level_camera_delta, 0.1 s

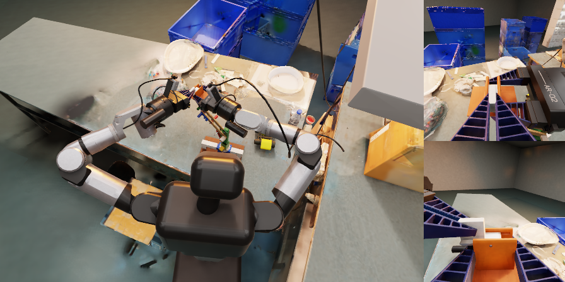R -63 807 719, -77 4 64, 63 -13 77, 50. L -79 778 689, 62 22 75, 78 -6 -62, 9. Camera 1221, 1 87 49, 100 -1 0

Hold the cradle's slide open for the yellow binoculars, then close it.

R501500501500500500459 L500500500500500500491
